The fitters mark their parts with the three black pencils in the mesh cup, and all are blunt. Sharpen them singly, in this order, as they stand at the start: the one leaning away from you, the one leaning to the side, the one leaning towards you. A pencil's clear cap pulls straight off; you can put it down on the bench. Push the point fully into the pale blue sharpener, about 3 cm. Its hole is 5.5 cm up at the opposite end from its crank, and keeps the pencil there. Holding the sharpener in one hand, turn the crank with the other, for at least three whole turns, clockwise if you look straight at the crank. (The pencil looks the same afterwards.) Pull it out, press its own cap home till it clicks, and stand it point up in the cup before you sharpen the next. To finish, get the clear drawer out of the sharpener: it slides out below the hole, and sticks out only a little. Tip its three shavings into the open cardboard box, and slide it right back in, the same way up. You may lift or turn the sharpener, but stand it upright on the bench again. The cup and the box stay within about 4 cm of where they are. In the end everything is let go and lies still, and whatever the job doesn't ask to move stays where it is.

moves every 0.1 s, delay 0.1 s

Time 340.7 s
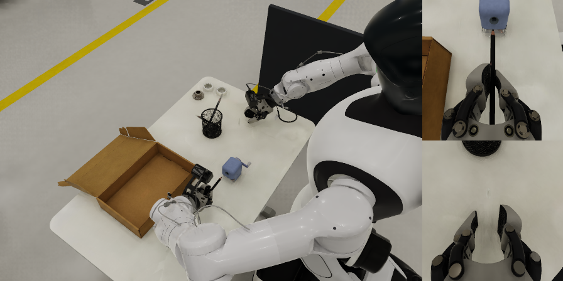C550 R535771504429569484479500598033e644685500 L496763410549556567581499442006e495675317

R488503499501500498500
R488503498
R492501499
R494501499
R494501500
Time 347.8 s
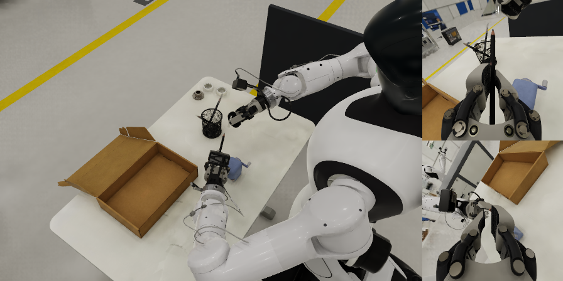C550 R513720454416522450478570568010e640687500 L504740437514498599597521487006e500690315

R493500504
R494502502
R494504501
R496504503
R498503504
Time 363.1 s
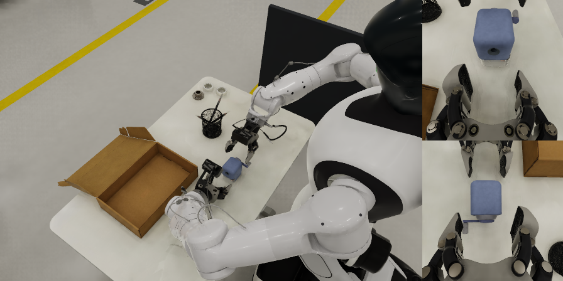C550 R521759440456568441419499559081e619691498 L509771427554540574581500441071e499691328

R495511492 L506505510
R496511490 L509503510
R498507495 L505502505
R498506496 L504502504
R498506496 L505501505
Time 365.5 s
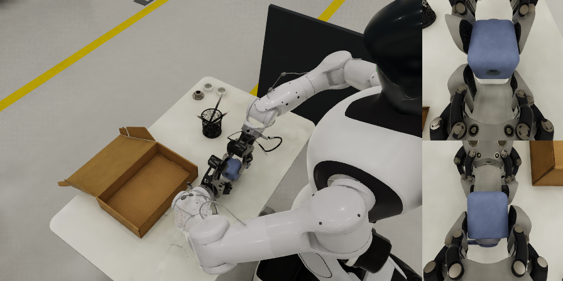C550 R517765434456567441419499559062e614695495 L511771429555540573580500440056e499692329

R500501503 L477500474499499500460
L478497475499499500460
L472484483500492501460
L469470493502486500490
L470460501503483500490
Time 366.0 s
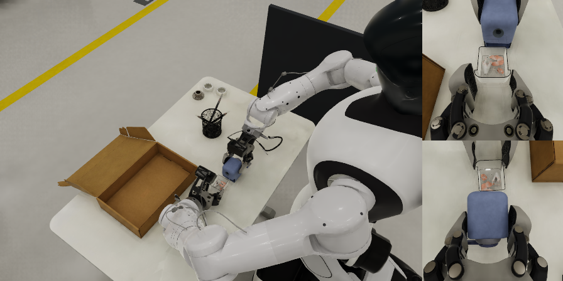C550 R517765435456568441419499559062e614695495 L498766419547540579586499449056e498687319

L471459504503481500490
L472458505504481500490
L472459504503482500490
L472463503503482499490e508493474
L472466504504481500490e508496477
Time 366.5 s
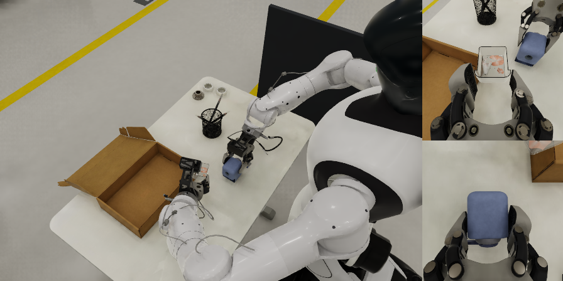C550 R517765435456568441419499559062e614695495 L481745421513535593599501485056e500679304

L472473503503481499490
L474477503503482499490
L472482503503481500490
L473486503503482500490
L485494501501490499490
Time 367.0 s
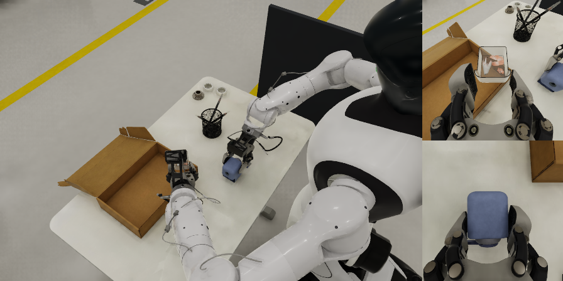C550 R517765435456568441419499559062e614695495 L468736422484531594599501517055e502678299

L486495501501491499490
L482495501501488500490
L483495502502489500490
L492497502501494499490
L492497501501495500490
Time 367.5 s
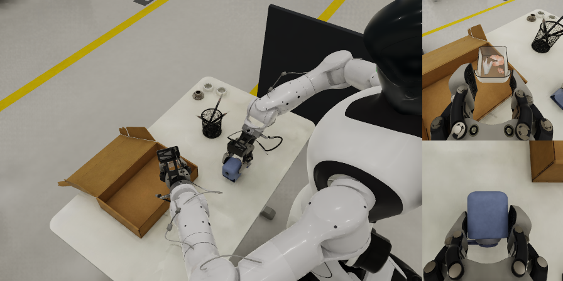C550 R517765435456568441419499559062e614695495 L461734422469529590595500532055e502679299

L491497501501494500490
L492497502501494500490
L493497502501495500490
L493498501501496500490
L492498501501495500490
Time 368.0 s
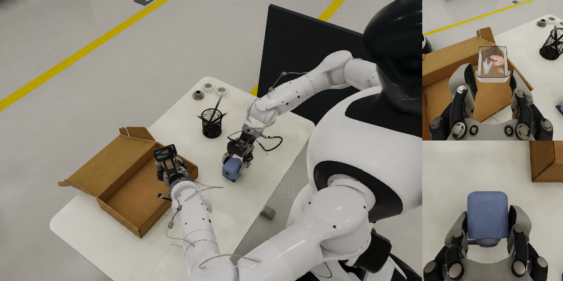C550 R517765435456568441419499559062e614695495 L457733423460528587591499542055e502680300

L492498501501495500490
L495498501
L498499500
Le502504498
Le502504498
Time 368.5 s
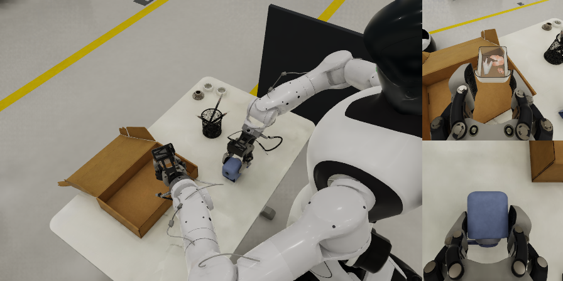C550 R517765435456568441419499559062e614695495 L456732423457527586589499545055e502681301

hold
L498500499
hold
hold
hold
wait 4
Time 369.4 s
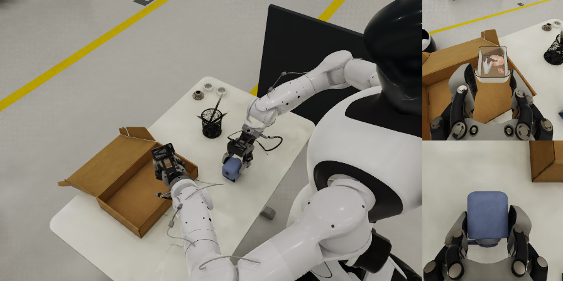C550 R517765435456568441419499559062e614695495 L455732423457527586589499545055e502682300

hold
L500500500510493480490
L500500500520487459490
L501500500524485453490
L500500500525485453490
L500501500525484453490
L499501499524484453490e511520496
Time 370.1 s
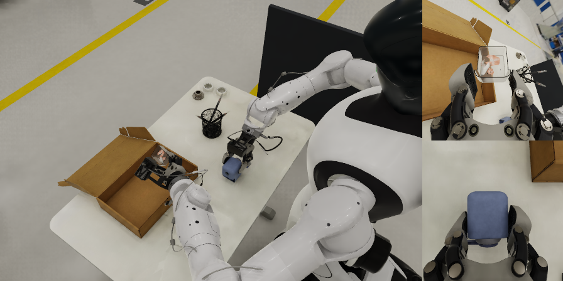C550 R517765435456568441419499559062e614695495 L456733423457527586541421546055e505687299

L501500500524485453490e512521496
L501500500524485452490
L502501501524485453490
L502500501525485453490
L502501501524485452490
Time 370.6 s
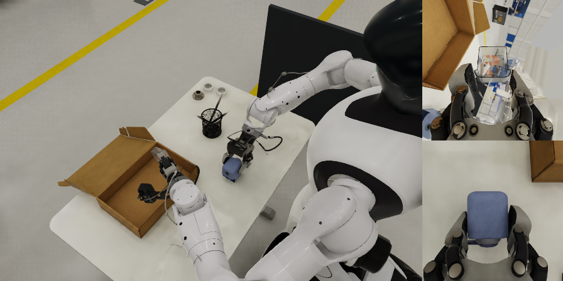C550 R517765435456568441419499559062e614695495 L457733424456527586453412504055e510696298

L501501501524485453490
L501500501524485453490e516525502
L501501500524485453490e519527502
L500501499515491472490
L500501499504497492490
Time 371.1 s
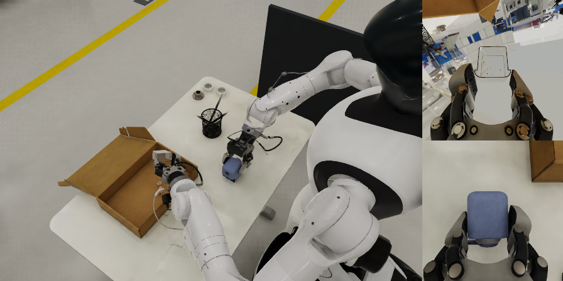C550 R517765435456568441419499559062e614695495 L457732424456527586411474463055e515704298

hold
hold
L502501501490507520490
L502501501480513540490
L502500501475516547490
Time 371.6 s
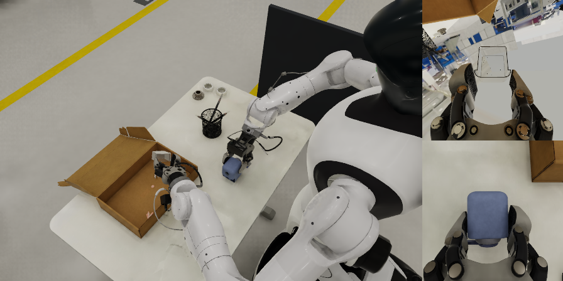C550 R517765435456568441419499559062e614695495 L457733424455526586420445475055e514703298

L502500501475516547490
L501499501476516547490e494490500
L502500501476516546490e495493500
L501501501476515546490
L501501500476515547490
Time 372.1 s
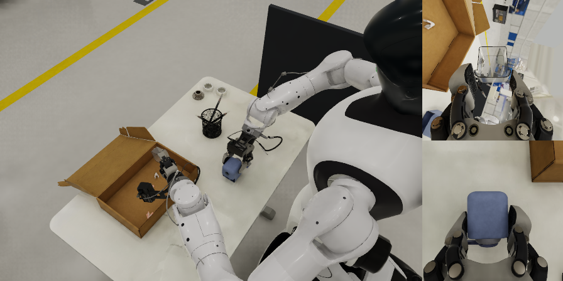C550 R517765435456568441419499559062e614695495 L456733423456527586493404526055e510697298

L502501501476515547490
L502500501475515547490
L502500501475516547490
L501499501476516547490
L501501500476515547490e496493501
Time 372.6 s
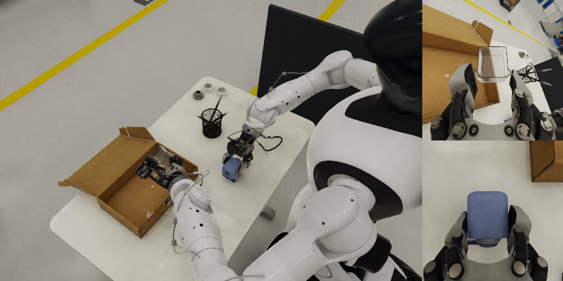C550 R517765435456568441419499559062e614695495 L456733423457527586573454551055e507690298

L500501500476515547490e497494501
L511504497486516527490
L522506495494518507490
L524508492496518500490
L524507492496518501490
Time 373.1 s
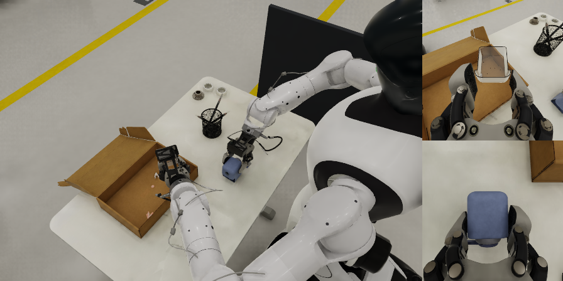C550 R517765435456568441419499559062e614695495 L465734422477530592597500524055e506686296

L524509492496519501490
L524509492497519500490
L522513492497518501490
L522517492497518501490
L523523494497518500490
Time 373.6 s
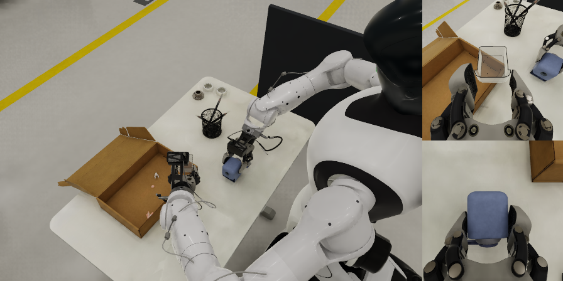C550 R517765435456568441419499559062e614695495 L477740419507535593600501492055e505685296

L523526494497518500490
L514518496497510500490
L511519496498509501490
L517524496498513501490
L516525496497512500490
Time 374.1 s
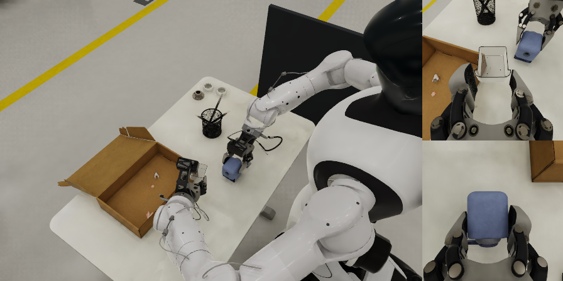C550 R517765435456568441419499559062e614695495 L487751417530539587594501467055e504688302

L516525495497511499490
L518528495498513500490
L516526496498512500490
L514524497498510500490
L513521498498509500490
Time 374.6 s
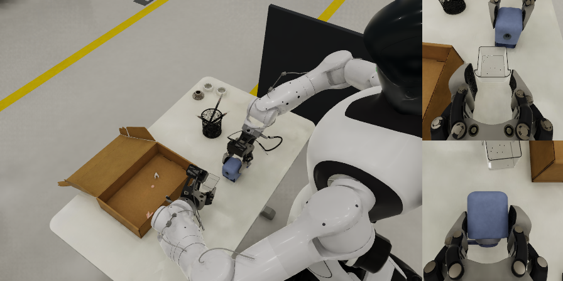C550 R517765435456568441419499559062e614695495 L495762415547542578585500448055e503692310

L514520499498508500490
L510515499499506500490
L508511502499504500490
L506508505e496497511
L507506507e496496510
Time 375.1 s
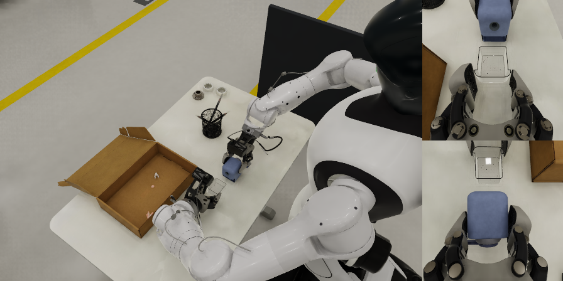C550 R517765435456568441419499559062e614695495 L500769416554543572580499440055e502695316

L505505505
L504504505
L504504505
L505504505
L504503504e497497508
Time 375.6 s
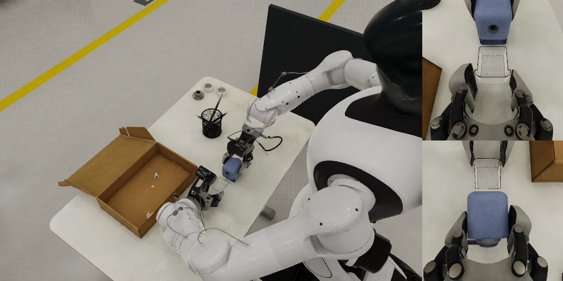C550 R517765435456568441419499559062e614695495 L502771418555544572580499440055e501694319

L502502502e497496507
hold
hold
hold
hold
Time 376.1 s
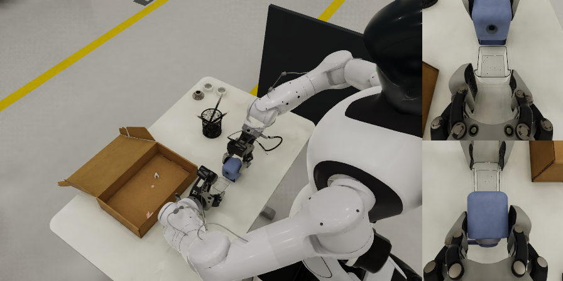C550 R517765435456568441419499559062e614695495 L503771419555544572580499440055e501694321

L501500504
L502500506500501500490
L503501506
L503501505501501500490
L504501505
L504502504503500497490e500501509
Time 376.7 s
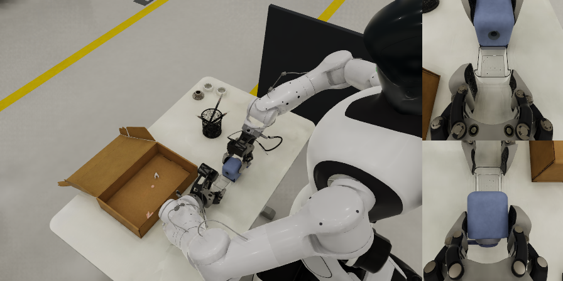C550 R517765435456568441419499559062e614695495 L504771422555543571579499439055e501694323

L503501503505500495490e501504512
L501502500503500497490
hold
hold
hold
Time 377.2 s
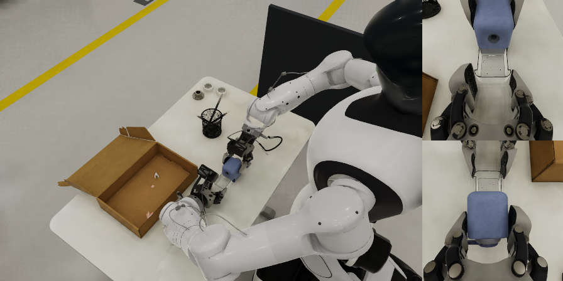C550 R517765435456568441419499559062e614695495 L505772422557537573579499439055e501696326

L501501500502500499490
L502500500503500498490
L503500501503500497490
L503499503503500497490
L504499505503500497490
L504498505503500498490
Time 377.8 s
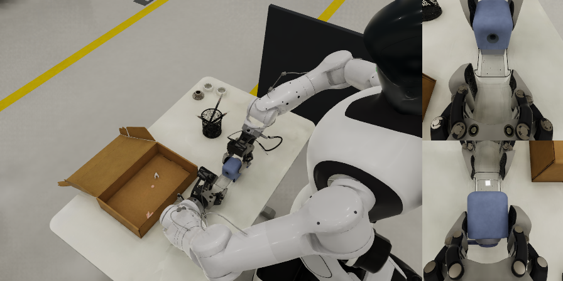C550 R517765435456568441419499559062e614695495 L506772423558531575579499439055e502698327

L504498506503500498490
L504497506503500498490e500500509
L505497507e499499509
L505498507
L503498505
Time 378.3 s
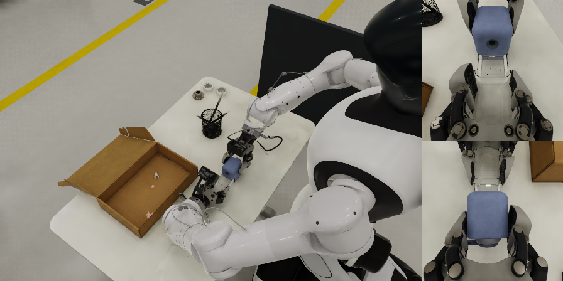C550 R517765435456568441419499559062e614695495 L507772425558528576580499439055e502698330

L502498503
L501498501
L501498501
L501498501
L501498501
L501498501
L501498501
L501498501
L501498501
hold
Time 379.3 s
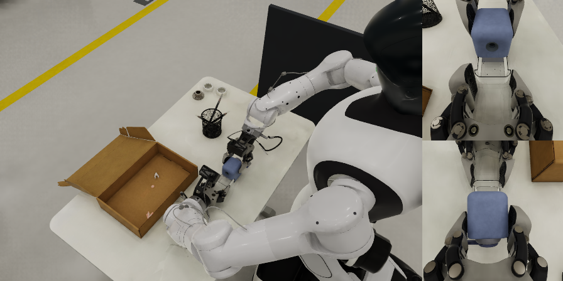C550 R517765435456568441419499559062e614695495 L508772426559528576579499439055e502698330

hold
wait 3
L503500507497500502490
L507500513493500505490
L510500514495501505490
L510501512498501502490
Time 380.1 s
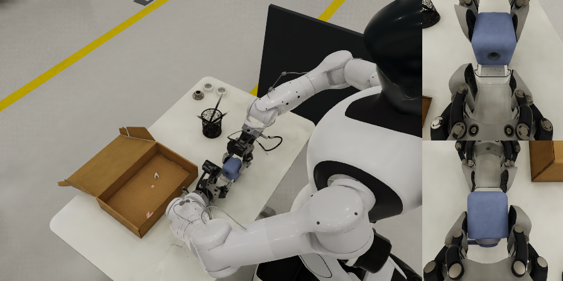C550 R517765435456568441420499559062e614695495 L511771431557535574579499439055e501697330

L506502507499500500514
L503502502499500500514
L501502500500500501513
L500504498
L500504497
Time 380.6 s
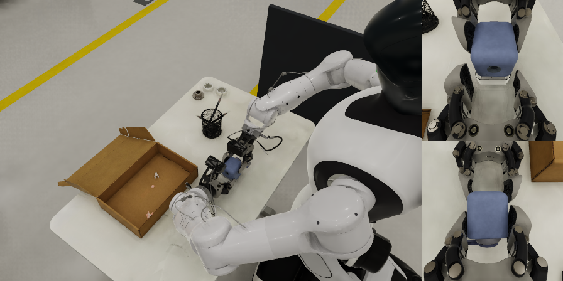C550 R517765435456568441420499559062e614695495 L512771433557534575579499439068e501696331

L499504497
L499504497
L495505492498500501500
L491506488497499502500
L490506487497499502500
L494505490
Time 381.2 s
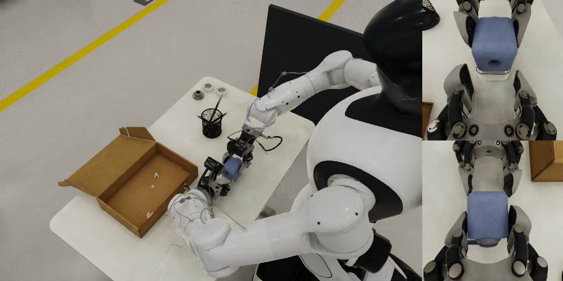C550 R517765435456568441420499559062e614695495 L510771430556536575580499440068e501696330

L498504493498500501464
L499505495498500501464
L501505499499500501475
L503505501499500501493
L503505502
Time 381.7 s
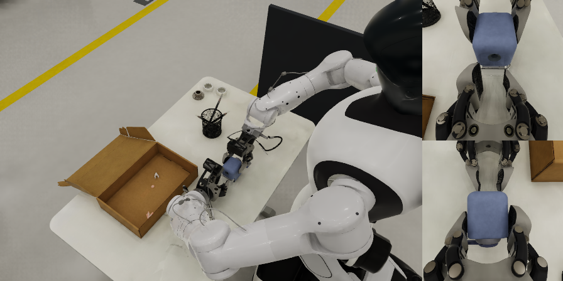C550 R517765435456568441420499559062e614695495 L509771429556537575580500440033e500695329

L504504502e499498506
L504504503e499498507
L504504502
L504504501
L504503501
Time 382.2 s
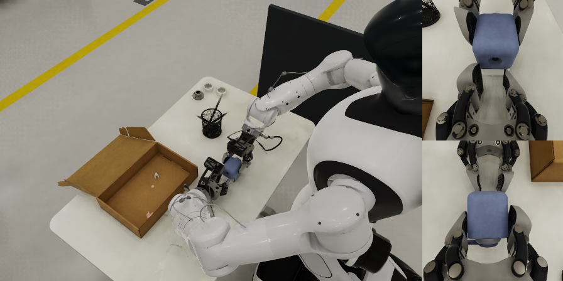C550 R517766435456568441420499559062e614695495 L510771431555537575581499441033e500694330

L504503501
L504503501
L504503500
L504503500
L504503500
L504503500
L504503500
L504503500
L504503500
L504503500
L504503500
R500500499500500500527 L496500490499501500537
R500500499500500500527 L488498479499501500537
R507487510500500500524 L479488470497500502526
R513472520499500501507 L476480468496500503508
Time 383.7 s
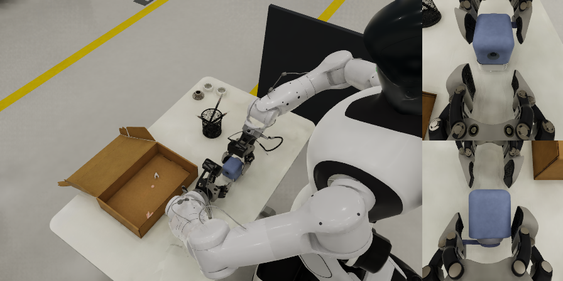C550 R520766437457569442419500559087e616694496 L506769424556538574580499440069e499692327

R510470518 L486484482498500502500
R505477508 L496498493
R503483502 L502505497
R501484502 L500505497
R500486501 L500505497
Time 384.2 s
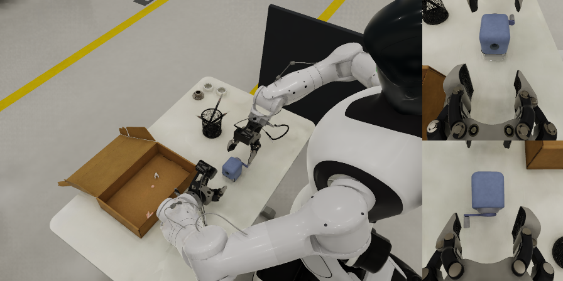C550 R524758444457569442420500560087e623689499 L503763421555539574580499440070e498687321

R500486501 L500505497
R501487500 L500505497e498495504
R500486500 L500505497e497494505
R500487500 L499503498
R498489498 L499502499
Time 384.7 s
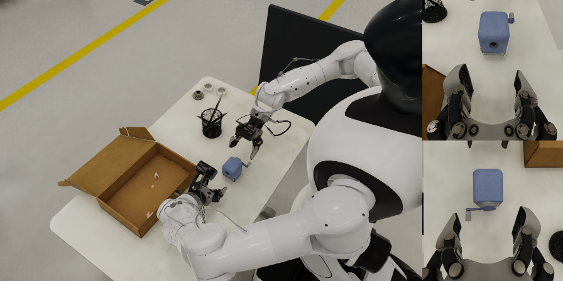C550 R526756446457569442420500560087e624688500 L503764420555540573580499440070e497686322

R498492496 L499502499
R497492495 L499502498
R497492495 L499502498
R497492496 L499503499
R497492496 L499503499
R497492496 L499503498
R497492496 L499502498
R497492496 L499503498
R498495497 L499503498
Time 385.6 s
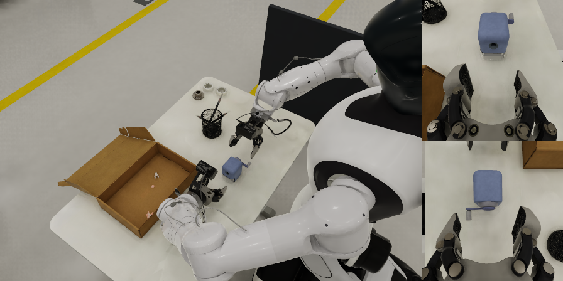C550 R525755446456568441420499559087e625687500 L503764420555540573580499440070e497685322

R499497498 L499503498
R499498498 L499503498
R499498499 L499503498
R499498499 L499503498
R499498499 L499502499
R499498499 L499502499
R499498499 L499501499
R499498499
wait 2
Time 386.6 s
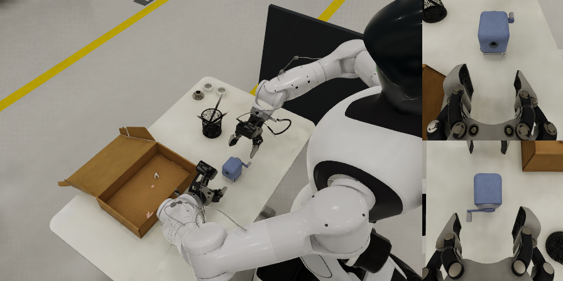C550 R525754445456568441419499559087e625687500 L503764420555540573580499440070e497685322

hold
hold
hold
hold
hold
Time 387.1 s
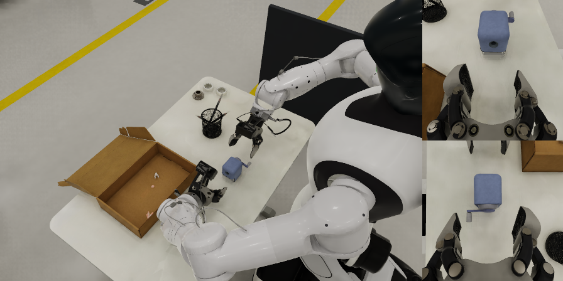C550 R525754445456568441419499559087e625687500 L503764420555540573580499440070e497685322

hold
hold
hold
hold
hold
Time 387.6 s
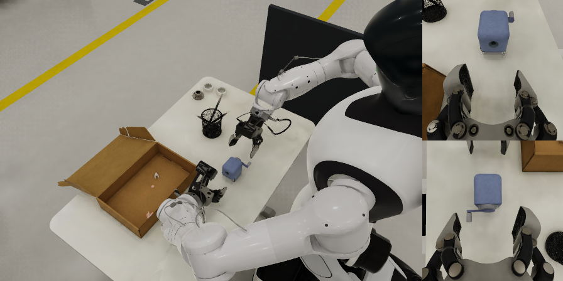C550 R525754445456568441419499559087e625687500 L503764420555540573580499440070e497685322

hold
hold
hold
hold
hold
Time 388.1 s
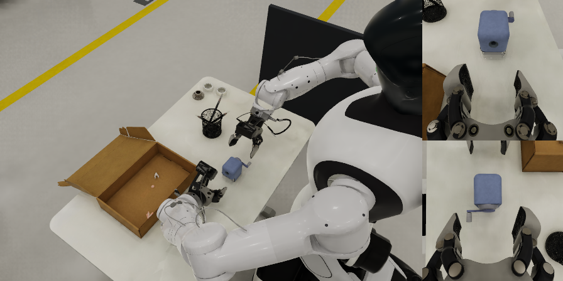C550 R525754445456568441419499559087e625687500 L503764420555540573580499440070e497685322

done
